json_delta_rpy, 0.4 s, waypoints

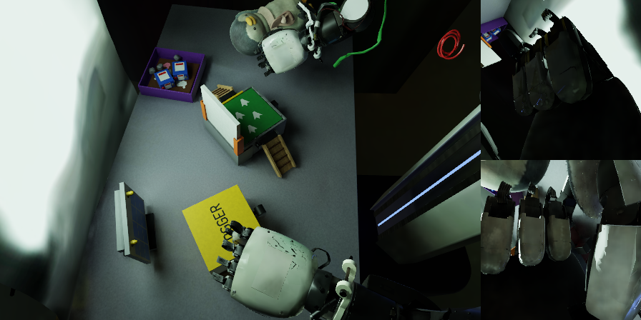R 369 -250 72, -8 -30 -95, -92 -34 18, 16, tips 42 93 67, 45 51 72, 24 75 5, 38 73 -10, 51 70 -25. L 438 283 188, 7 -74 -67, 93 -19 31, 35, tips 34 -99 76, 37 -39 78, 22 -73 12, 37 -72 -1, 51 -71 -14. Camera 461 380 678, 1 -46 -89, -100 -2 0

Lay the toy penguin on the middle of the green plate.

{"right": {"position": {"x": 8.6, "y": 9.2, "z": 32.6}, "rotation": {"roll": -5.6, "pitch": 1.8, "yaw": 24.3}, "grip": 0.00, "thumb": {"thumb_x": 0.0, "thumb_y": 0.2, "thumb_z": 0.1}, "index": {"index_x": 0.0, "index_y": -0.1, "index_z": 0.0}, "little": {"little_x": -0.1, "little_y": 0.0, "little_z": -0.1}}, "left": {"position": {"x": 0.0, "y": 0.1, "z": -0.1}, "grip": 0.42, "thumb": {"thumb_x": 0.1, "thumb_y": 0.6, "thumb_z": -0.1}, "index": {"index_x": 0.0, "index_y": -0.5, "index_z": -0.1}}}
